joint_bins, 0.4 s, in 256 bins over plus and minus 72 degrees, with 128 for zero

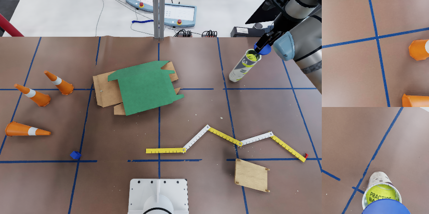R joints 73 -58 91 -105 131 -4, 662 -475 268, 1 0 -100, 48 -88 0, 73. L joints -90 -82 -100 -93 -136 6, 454 814 227, 5 1 -100, -19 -98 -2, 88. Camera 188 -8 796, 35 -1 -94, -2 -100 1

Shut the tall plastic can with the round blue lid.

128 128 128 129 128 129 96 128 128 128 128 128 128 255
